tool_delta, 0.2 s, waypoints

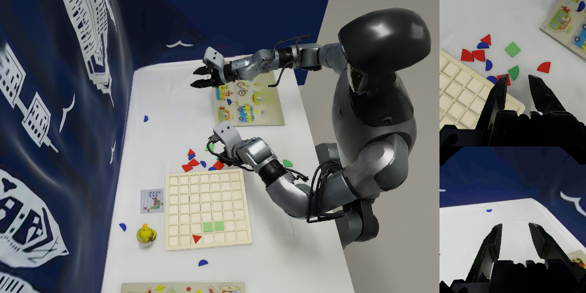R -77 751 770, -92 37 15, 16 0 99, 45. L 17 820 533, -33 81 49, 80 -4 60, 35. Camera 854, 0 83 56, 100 0 0

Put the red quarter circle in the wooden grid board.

R499500500500500500501 L509562512488500523501
